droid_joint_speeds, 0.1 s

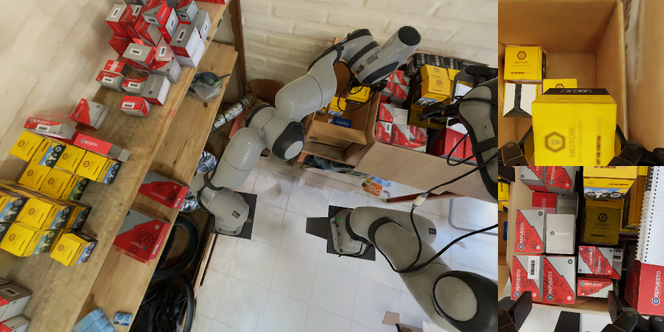R joints -1 -40 -12 -136 -7 105 -5, 370 -414 409, 17 -2 -99, -8 -100 0, 86. L joints -30 49 -26 -55 27 108 -44, 602 -241 240, 20 -5 -98, -16 -99 2, 82. Camera -48 129 1054, 25 11 -96, 15 -99 -7

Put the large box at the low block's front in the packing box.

[0.00, 0.00, 0.00, 0.00, 0.00, 0.00, 0.00, 0.04, 0.01, -0.05, 0.00, -0.05, -0.01, 0.00, -0.02, 0.09]
